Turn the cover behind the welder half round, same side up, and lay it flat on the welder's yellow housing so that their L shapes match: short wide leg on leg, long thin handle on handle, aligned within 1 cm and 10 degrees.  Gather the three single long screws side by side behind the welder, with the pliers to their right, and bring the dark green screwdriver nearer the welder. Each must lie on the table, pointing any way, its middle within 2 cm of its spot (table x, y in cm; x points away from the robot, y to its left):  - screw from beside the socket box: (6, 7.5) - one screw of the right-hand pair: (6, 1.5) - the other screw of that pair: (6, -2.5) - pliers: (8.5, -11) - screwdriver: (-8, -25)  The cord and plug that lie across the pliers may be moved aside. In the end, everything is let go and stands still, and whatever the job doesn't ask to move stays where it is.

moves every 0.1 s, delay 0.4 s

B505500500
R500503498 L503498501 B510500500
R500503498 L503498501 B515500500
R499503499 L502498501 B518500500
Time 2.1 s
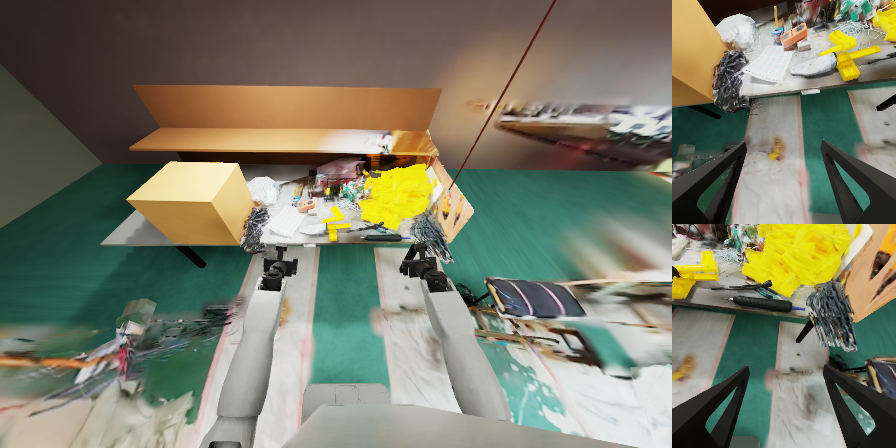C549 R588686361506563577599486503089e581652210 L441685362491563577599517498089e449652211 E500549

R499502499 L502499501 B519501500
L502499501 B520501500
L501499501 B520501500
L501498501 B520501500
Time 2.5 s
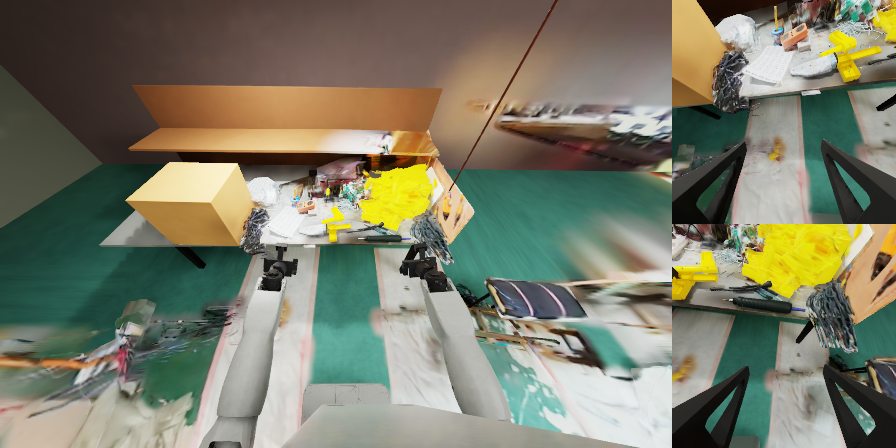C549 R588686361506563577599486503089e581652211 L441685362491563577599517498089e449652212 E500549

B520501500
B520501500
B519501500
B519501500
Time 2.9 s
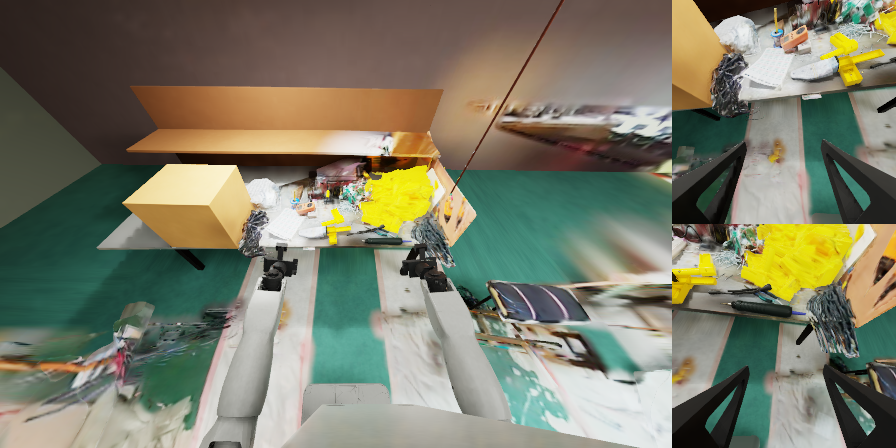C549 R587689358506563577599486503089e581656207 L440689359490563577599517499089e448656208 E500549

B519501500
B519501500
B520501500
B520501500
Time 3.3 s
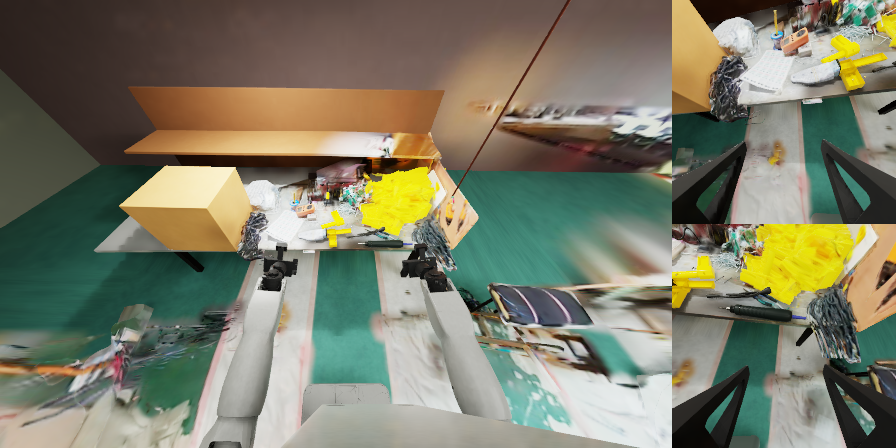C549 R587687362506563577599486503089e582654212 L440687363490563577599517499089e449654212 E500549

B520501500
B520502500
B520502500
B519502500
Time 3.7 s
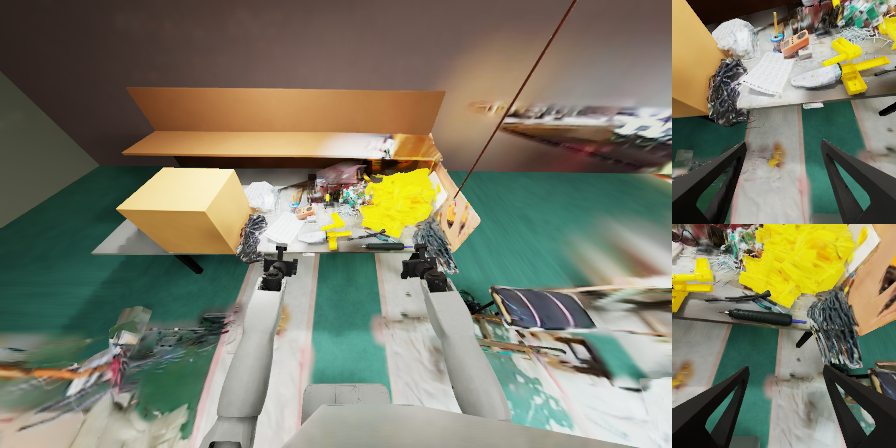C549 R592689360506563577599486504089e587656209 L445689360490563577599517499089e454656210 E500549

B519502500
B519501500
B519501500
B520501500
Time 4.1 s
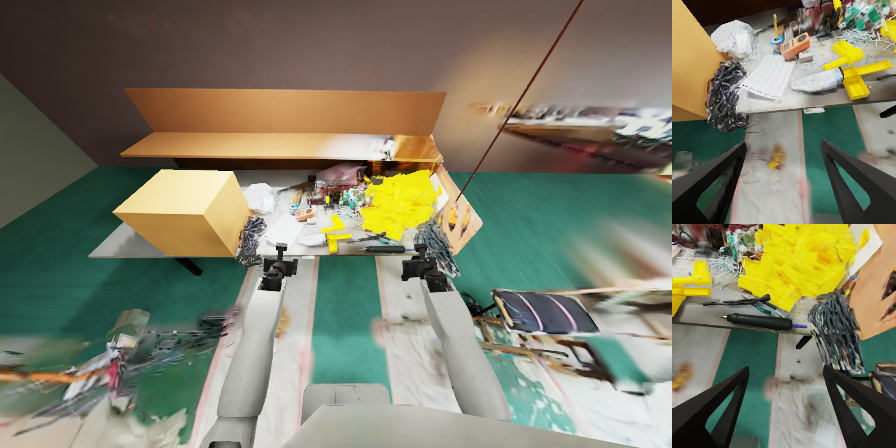C548 R590686361507563577599486502089e582652211 L442685364491563578599517497089e449652213 E500549

B520501500
B520501500
B520502500
B520502500
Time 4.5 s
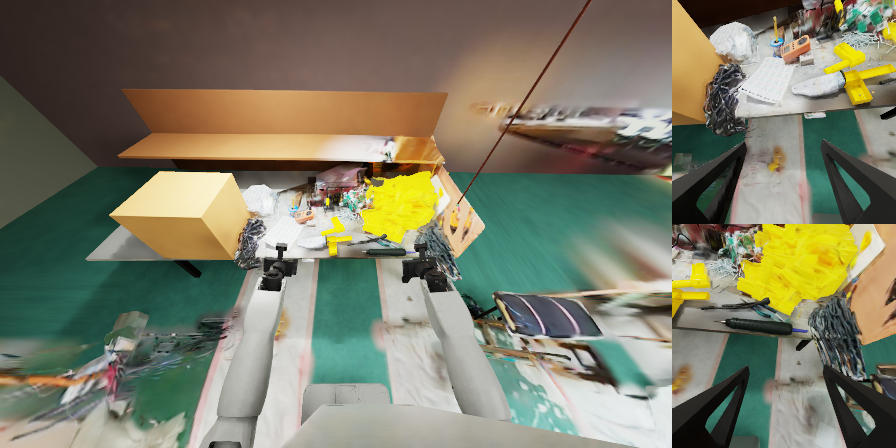C550 R589689357506563577599486503089e582656206 L442689358491563577599517499089e450656208 E500549

B520502500
B520501500
B519501500
B519501500
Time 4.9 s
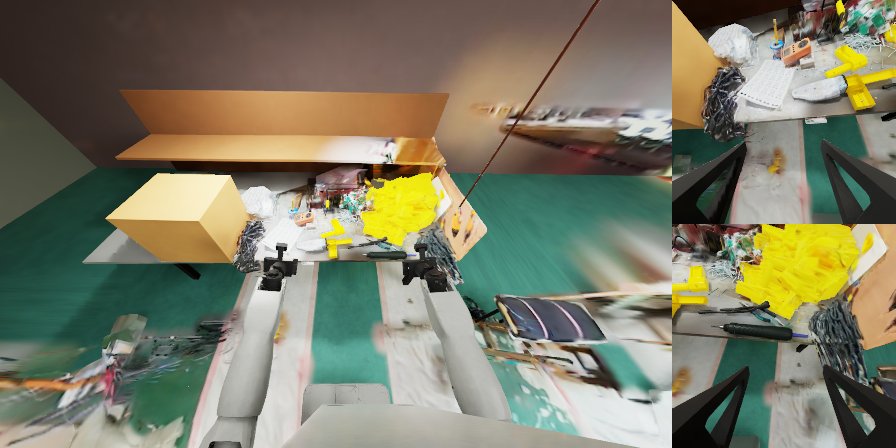C549 R586687360506563577599486503089e580654209 L439687361491563577599517499089e447654210 E500549

B519501500
B520501500
B520502500
B520502500
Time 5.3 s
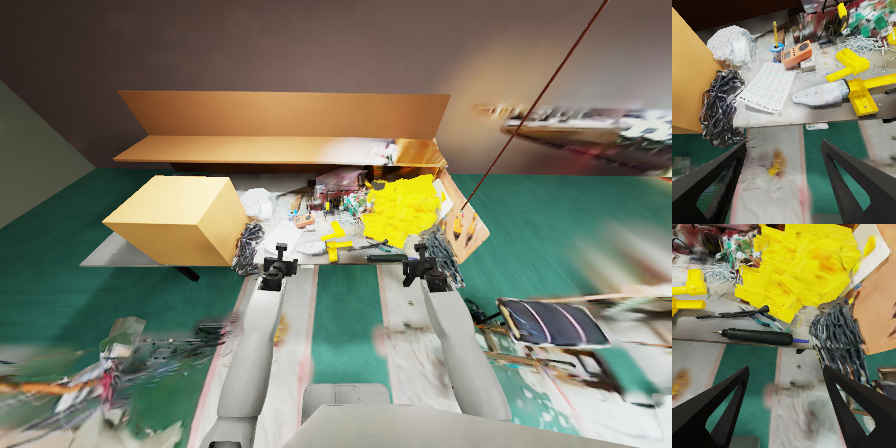C548 R589690358507563577599486503089e582657207 L441690359491563577599517498089e449657209 E500549

B520502500
B519502500
B519501500
B519501500
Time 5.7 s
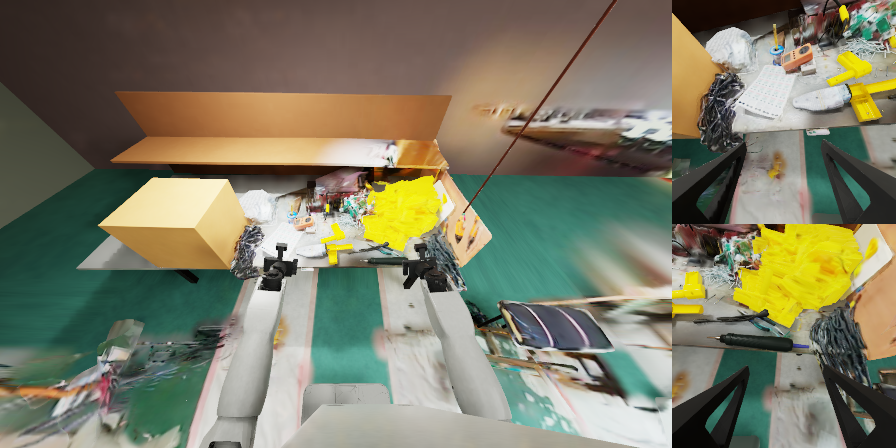C549 R587690359506563577599486503089e581656208 L439689360490563577599517499089e448656209 E500549

B520501500
B520501500
B520501500
B520501500
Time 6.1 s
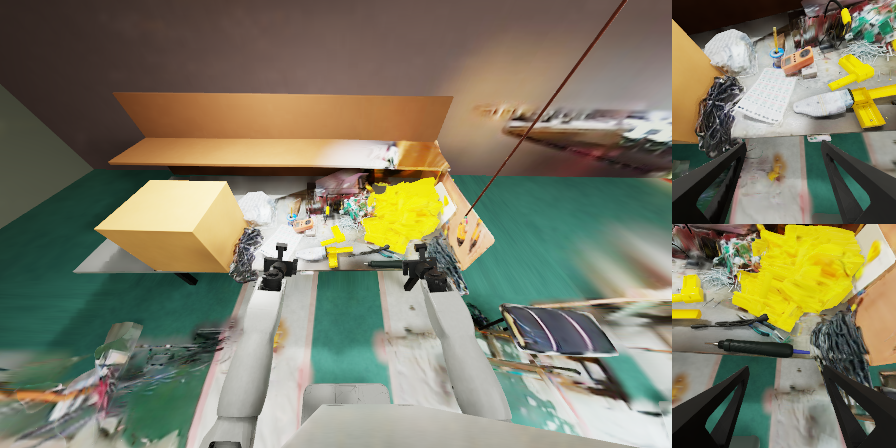C549 R589690356507563577599486502089e581656205 L442690358491563578599517498089e449656207 E500549

B520502500
B519502500
B519502500
B519502500
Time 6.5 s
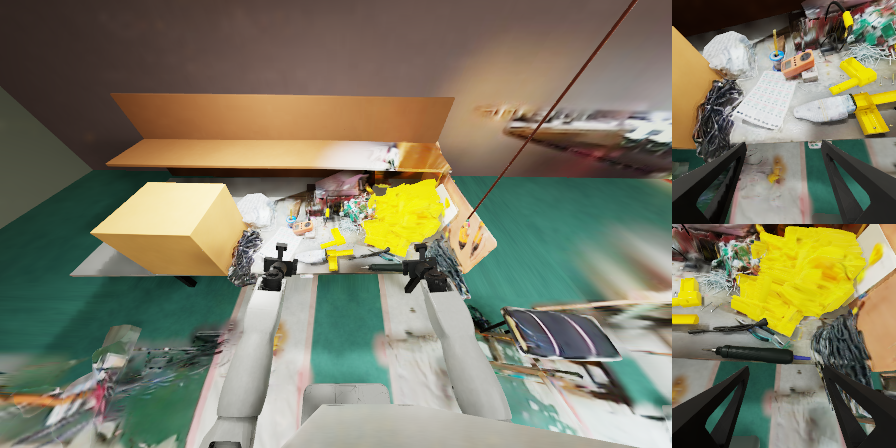C549 R582684359506563577599486503089e576651208 L435684359490563577599517499089e444651208 E500549

B520501500
B520501500
B520501500
B520501500
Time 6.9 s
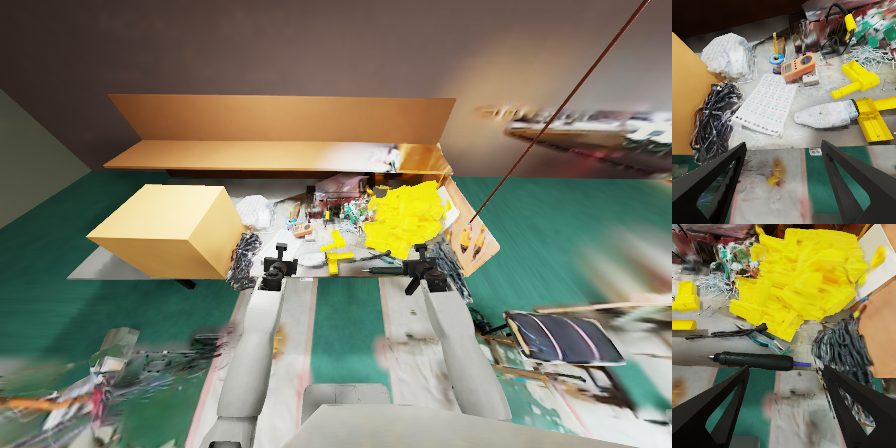C549 R589686359506563577599486504089e583653209 L441686359490563577599517499089e451653209 E500549

B519501500
B519502500
B519502500
B520502500
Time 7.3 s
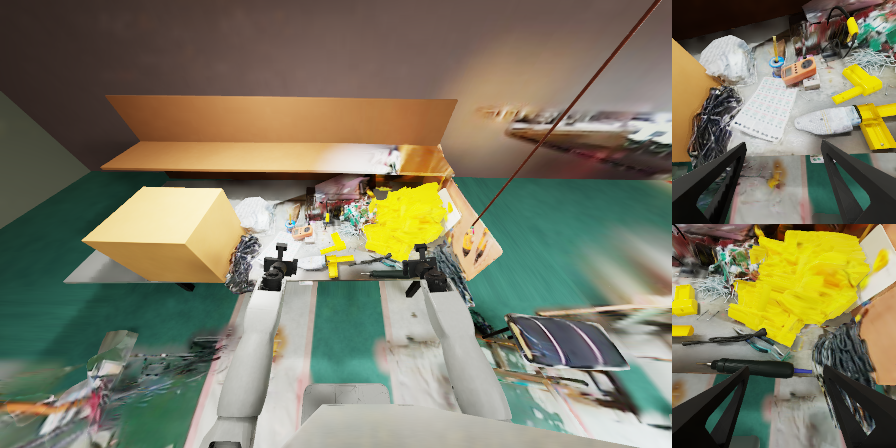C549 R586684361507563577599486502089e578650210 L439684364491563578599517497089e446650213 E500549

B520502500
B520501500
B520501500
B520501500
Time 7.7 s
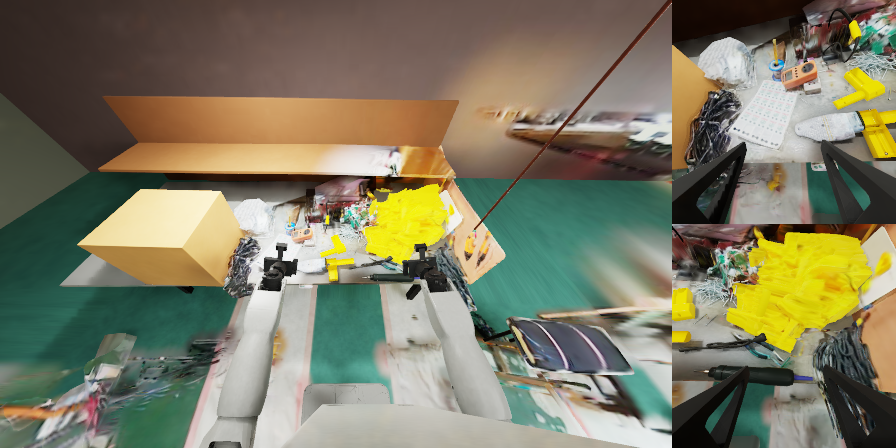C549 R589688361506563577599486504089e584654210 L442687361490563577599517499089e451654210 E500549

B520501500
B520501500
B519502500
B519502500
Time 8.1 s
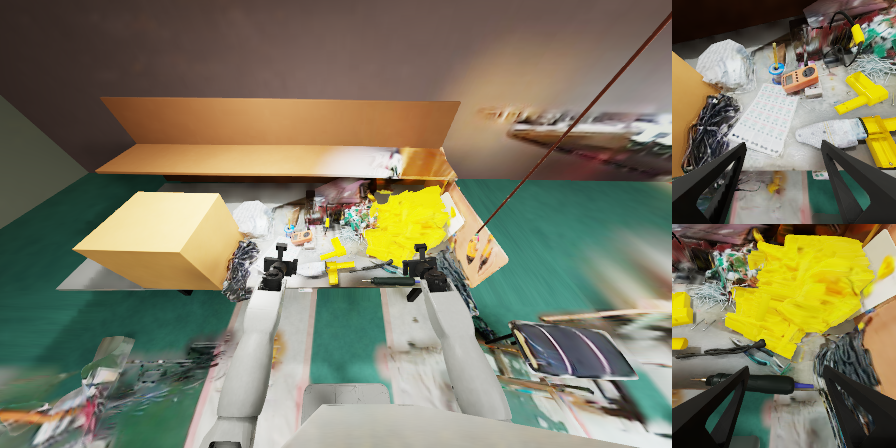C548 R589687358507563577599486503089e582654208 L442687360491563577599517498089e450654209 E500549

B519502500
B519502500
B520501500
B520501500
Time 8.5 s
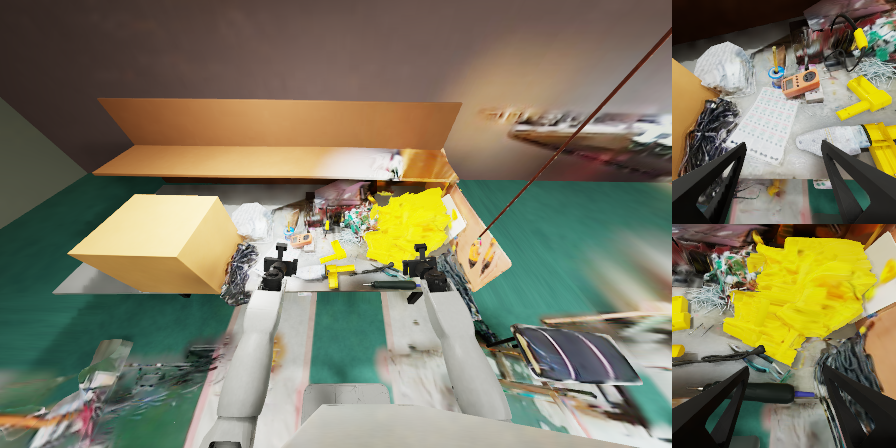C550 R588690356506563577599486504089e583656206 L441690357490563577599517499089e450656206 E500549

B520501500
B520501500
B520501500
B519502500
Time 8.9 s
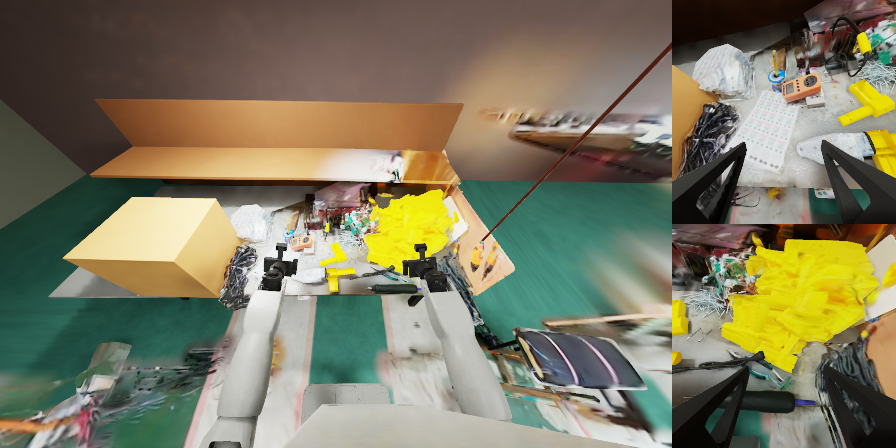C549 R592688360507563577599486502089e584654209 L444687362491563578599517498089e451654212 E500549

B519502500
B519502500
B520501500
B520501500
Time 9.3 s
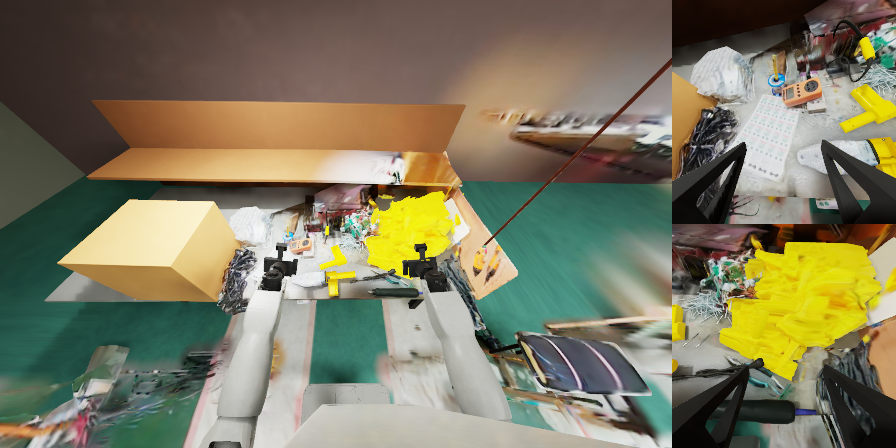C548 R583685360508563577599486501089e574651209 L436685364492563578599517497089e441651213 E500549

B520501500
B520501500
B519501500
B519502500
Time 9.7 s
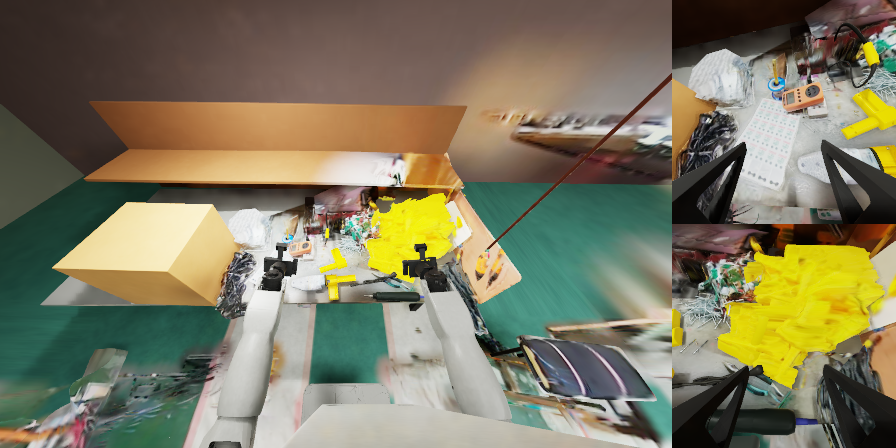C548 R590687364505563577599486505089e586653213 L442686362489563577599517500089e453653212 E500549

B519502500
B520502500
B520502500
B520501500
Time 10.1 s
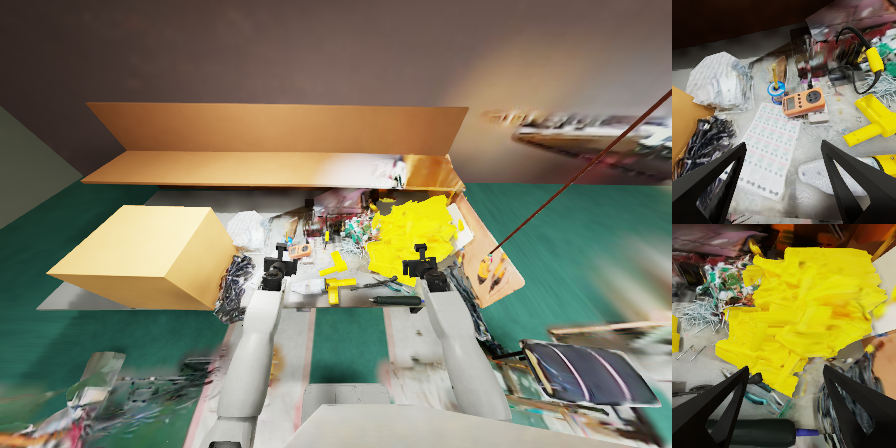C548 R585688361506563577599486503089e579654210 L438688361490563577599517499089e446654211 E500549

B520501500
B520501500
B520501500
B520501500
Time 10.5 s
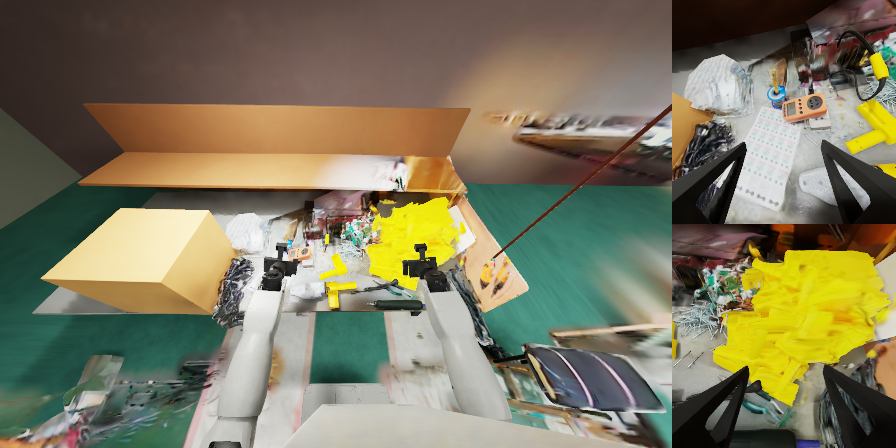C549 R588686358507563577599486503089e582652208 L441686360491563577599517498089e449652209 E500549

B519502500
B519502500
B519502501
B519501500
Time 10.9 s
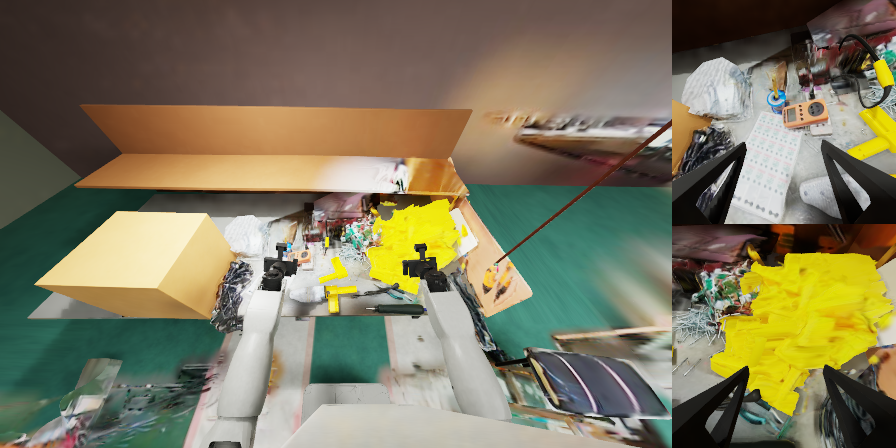C549 R588689359507563577599486502089e580655208 L440688361491563578599517498089e447655210 E500549

B520501500
B520501500
B520501500
B520502500
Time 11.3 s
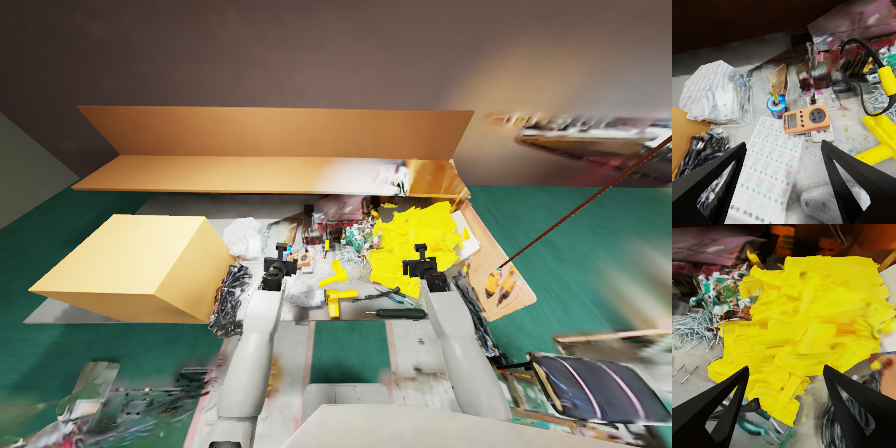C549 R591692359506563577599486503089e585659209 L443692360490563577599517499089e452659209 E500549

B515501500
B510501500
B505501500
hold
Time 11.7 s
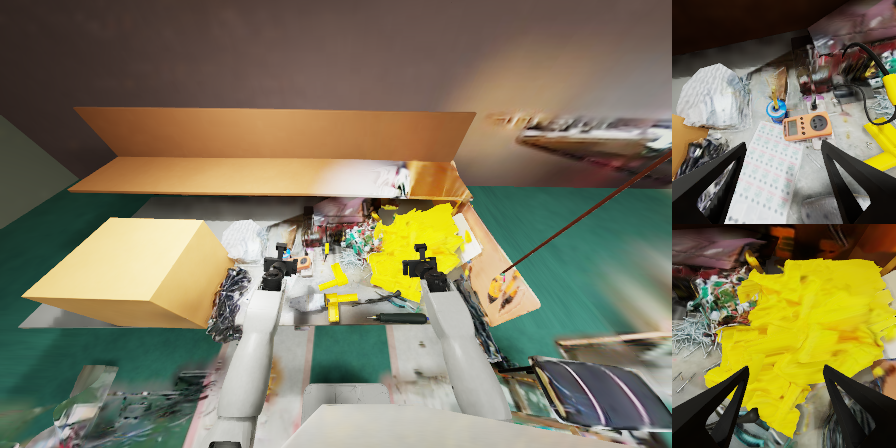C549 R588688357507563577599486502089e581654207 L441687359491563578599517498089e448654208 E500549

hold
hold
L512503499496505497500
L524505497492509494500
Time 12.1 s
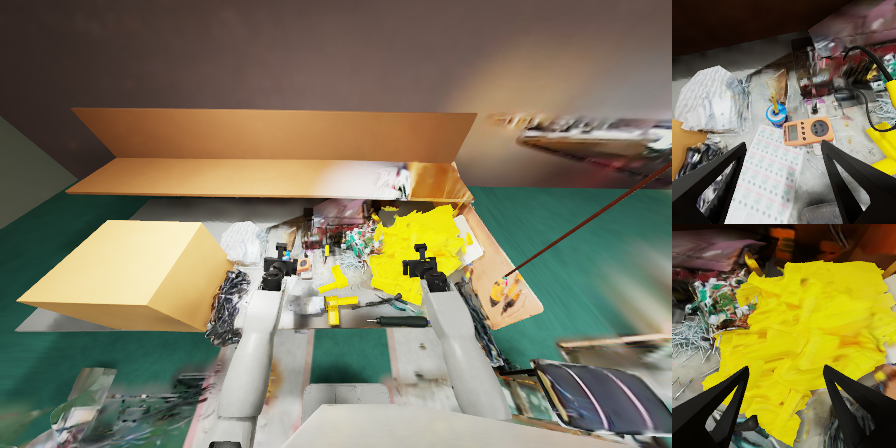C549 R589685359506563577599486503089e583651209 L442685360490563577599517499089e450651209 E500549

L542507495486515490500
L549505496482519487500
L553507497482517487500
L550508499483512489500
L549519499484500495500e434475548
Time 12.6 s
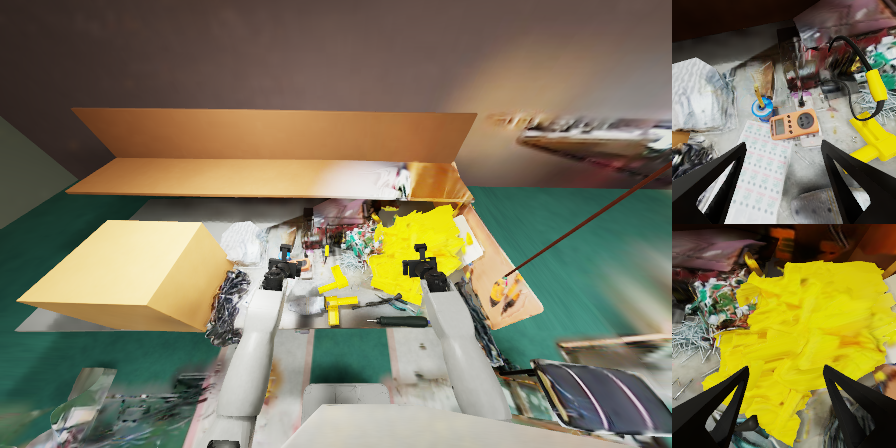C549 R589685359506563577599486503089e583651209 L450688358502570571599509489089e448651211 E500549

L552528497483492500500e457480549
L557541496482480507500e512496541
L567548496482472511500e563507534
L575550494482470512500e592511528
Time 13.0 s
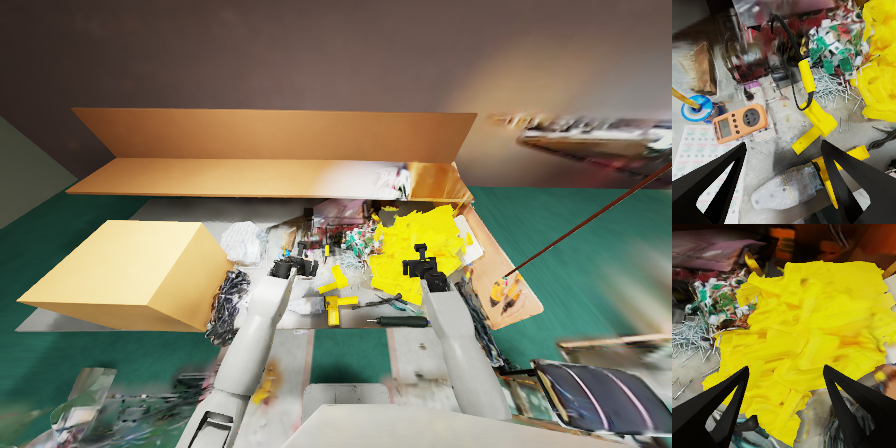C549 R589685359506563577599486503089e583651209 L472690357528579554595487470089e439649221 E500549

L585550491482470511500e611509525
L577540490485475509500e600505521
L563530492488479508500e585501519
L548519494491485506500e562498514
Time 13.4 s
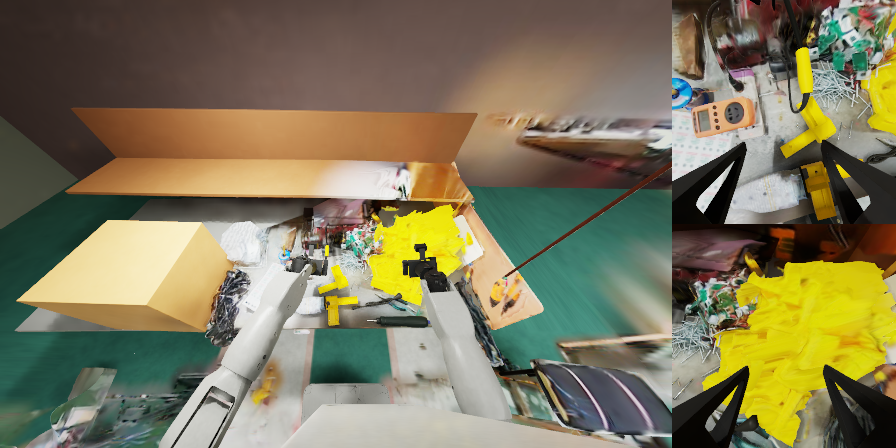C549 R589685359506563577599486503089e583651209 L480698358515586548599490486089e437647229 E500549

L534510496494492503500e540498510
L520501500498498499500
L503498502
L491499503
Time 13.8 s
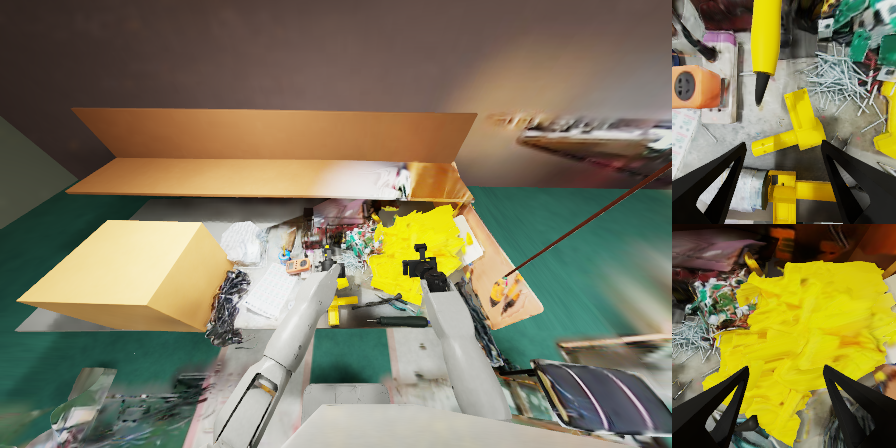C549 R589685359506563577599486503089e583651209 L496709356497592539600499510089e458649233 E500549

L493500502
L498500501
hold
hold
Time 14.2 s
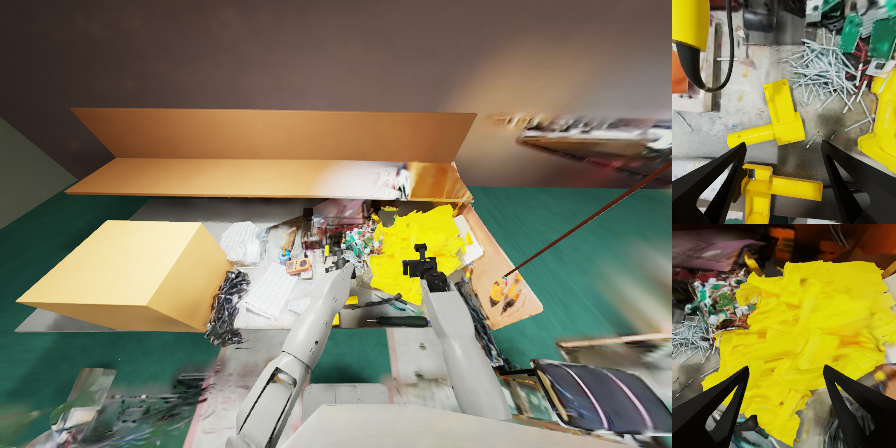C549 R589685359506563577599486503089e583651209 L505711355496594535599499513089e468649235 E500549

L499509509500498500491
L499519517500496500491
L499527523500495500500
L501528524500495500500
L503526519
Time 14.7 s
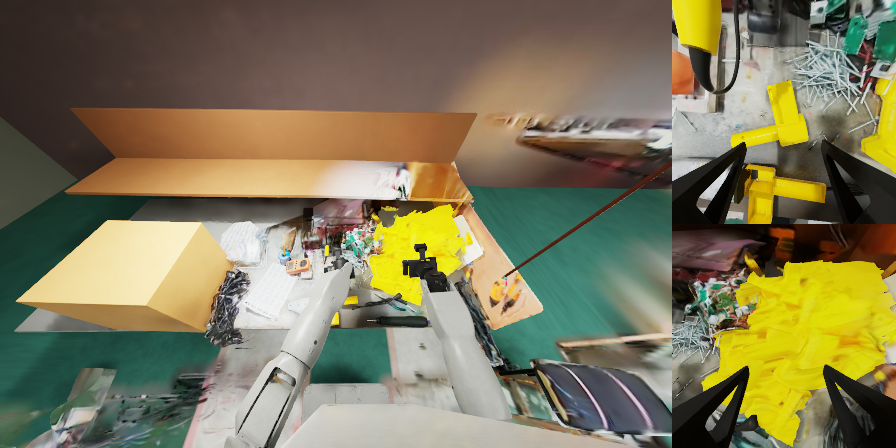C549 R589685359506563577599486503089e583651209 L504711355495593535599500514087e467648237 E500549

L504524514
L503519508500501500487
L501515506500500500487
L502507503500500500462
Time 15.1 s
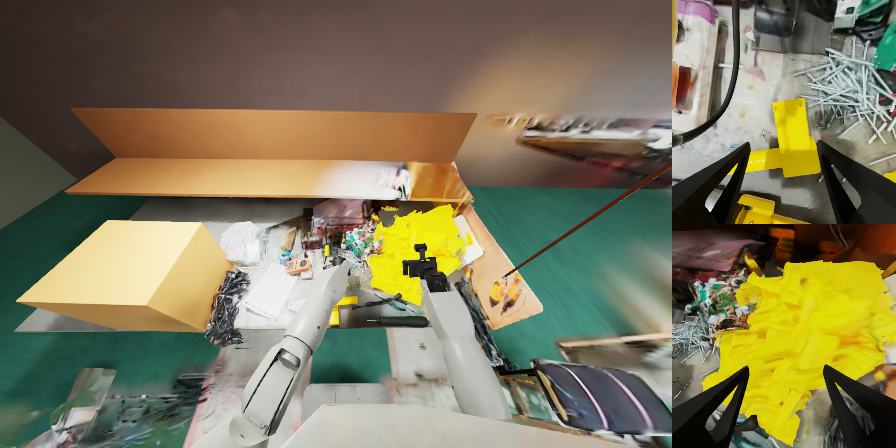C549 R589685359506563577599486503089e583651209 L500722363492593535598501521079e469646245 E500549

L504501502500500500470
L505500500500500499483
L505500500500501499489e497500501
L504500499500500499489
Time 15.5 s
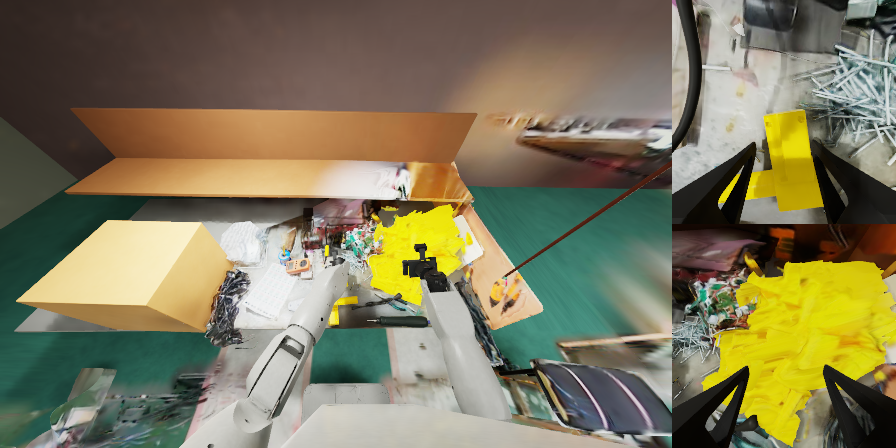C549 R589685359506563577599486503089e583651209 L500730366491593535598501521059e470643251 E500549

L502499500500500500489
hold
hold
hold
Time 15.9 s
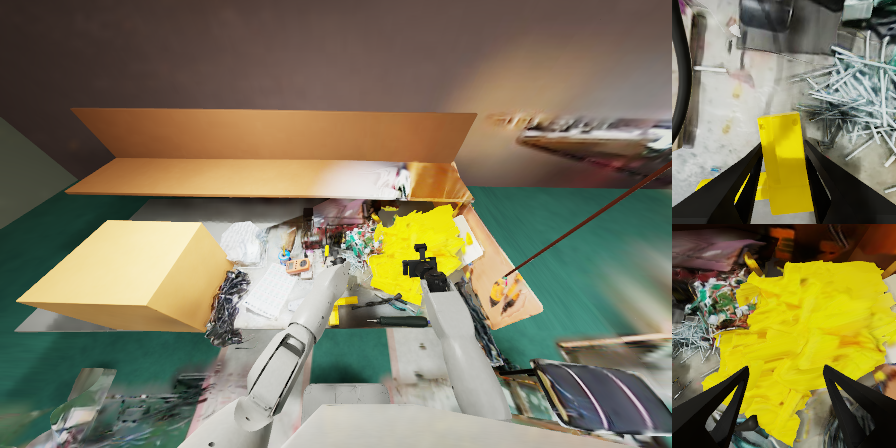C549 R589685359506563577599486503089e583651209 L502730367492593535598500520047e470643252 E500549

hold
L500486500
L499471500
L501464495501506499490
